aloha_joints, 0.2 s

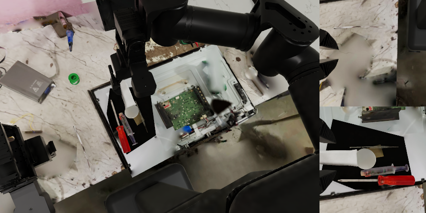R joints -85 -17 93 -75 0 -29 87, 414 10 97, -19 2 -98, 7 100 0, 47. L joints -118 80 -121 -127 -17 -41 -74, 305 282 130, 8 0 -100, -3 100 0, 16. Camera 206 134 713, 18 -30 -94, -40 -89 21
[-2.055, 1.398, -2.115, -2.217, -0.292, -0.710, -1.287, 0.17, -1.489, -0.296, 1.621, -1.306, -0.004, -0.504, 1.516, 0.50]

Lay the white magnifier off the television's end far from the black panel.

[-2.055, 1.398, -2.115, -2.217, -0.292, -0.710, -1.287, 0.19, -1.482, -0.281, 1.624, -1.275, -0.006, -0.524, 1.517, 0.50]
